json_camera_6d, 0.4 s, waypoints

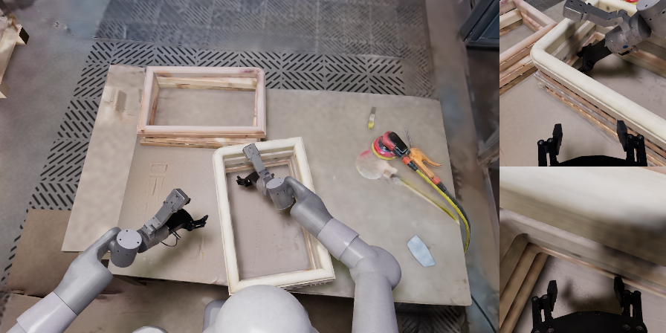R -3 26 1349, -37 -22 90, 84 -49 23, 71. L -164 131 1107, 55 -28 79, 73 63 -28, 70. Camera 1314, 0 -41 -91
{"right": {"position": [-0.003, 0.026, 1.349], "rotation": [-0.394, -0.840, -0.373, 0.840, -0.494, 0.225], "gripper": 0.071}, "left": {"position": [-0.164, 0.131, 1.107], "rotation": [0.416, -0.726, -0.548, 0.726, 0.628, -0.280], "gripper": 0.070}}

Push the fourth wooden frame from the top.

{"right": {"position": [0.002, 0.040, 1.362], "rotation": [-0.404, -0.845, -0.352, 0.840, -0.494, 0.224], "gripper": 0.071}, "left": {"position": [-0.164, 0.131, 1.107], "rotation": [0.416, -0.726, -0.548, 0.726, 0.628, -0.280], "gripper": 0.071}}
